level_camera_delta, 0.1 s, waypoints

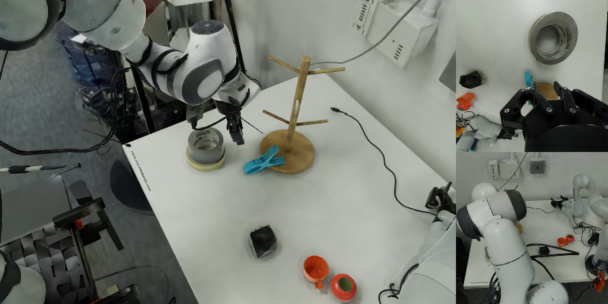R 31 757 663, 21 98 0, -5 1 100, 50. Camera 865, 0 78 62, 100 0 0

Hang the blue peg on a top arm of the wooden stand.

R517503479500490495501
